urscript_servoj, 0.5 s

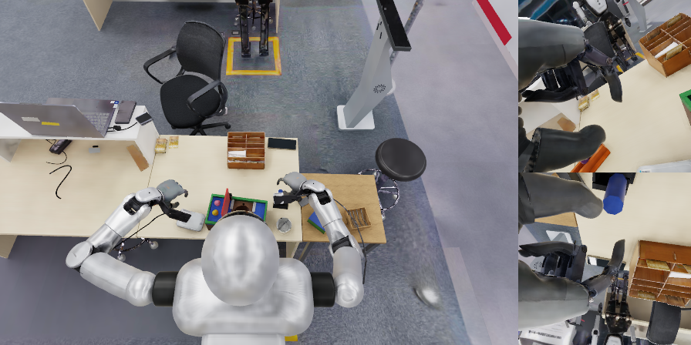R joints -37 -18 31 -72 52 29 -20, 482 -144 165, 2 27 -96, 82 55 17, 37, tips 47 120 108, 42 167 117, 15 109 55, -1 115 59, -24 114 57. L joints -42 61 -48 -107 -29 -31 -10, 390 293 235, 12 0 -99, -76 65 -9, 35, tips 42 -119 94, 44 -151 129, 17 -105 64, 1 -110 63, -23 -110 63. Camera -118 -38 1402, 48 0 -88, 1 -100 0
servoj([-0.6495, -0.3174, 0.5474, -1.2569, 0.9061, 0.5022, -0.3495]) # right
rq_move(157) # right
set_thumb([0.047, 0.120, 0.108]) # right
set_index([0.042, 0.167, 0.117]) # right
set_middle([0.015, 0.109, 0.055]) # right
set_ring([-0.001, 0.115, 0.059]) # right
set_little([-0.024, 0.114, 0.057]) # right
servoj([-0.7350, 1.0640, -0.8382, -1.8693, -0.5075, -0.5332, -0.1741]) # left
rq_move(159) # left
set_thumb([0.042, -0.119, 0.094]) # left
set_index([0.044, -0.151, 0.129]) # left
set_middle([0.017, -0.105, 0.064]) # left
set_ring([0.001, -0.110, 0.063]) # left
set_little([-0.023, -0.110, 0.063]) # left

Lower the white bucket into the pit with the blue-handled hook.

servoj([-0.6596, -0.3078, 0.5708, -1.1720, 0.9236, 0.4367, -0.4070]) # right
rq_move(145) # right
set_thumb([0.046, 0.121, 0.108]) # right
set_index([0.042, 0.166, 0.117]) # right
rq_move(142) # left
set_thumb([0.042, -0.119, 0.093]) # left
set_index([0.044, -0.150, 0.129]) # left
